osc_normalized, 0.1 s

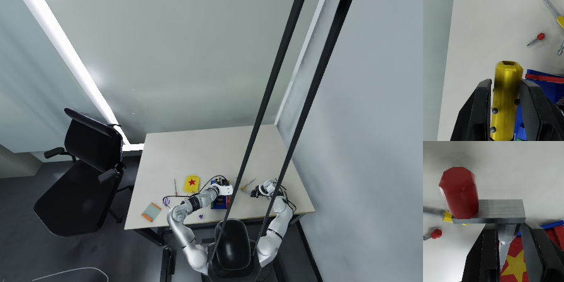R 337 -197 56, 8 52 -85, -91 38 14, 15. L 361 -28 203, 64 -58 -51, -67 -8 -74, 20. Camera -77 75 1094, 65 -4 -76, -9 -100 -2

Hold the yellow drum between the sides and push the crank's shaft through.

[-0.044, 0.021, -0.014, -0.030, 0.064, 0.135, 1.00, -0.046, 0.057, -0.077, 0.076, -0.112, 0.079, 0.92]
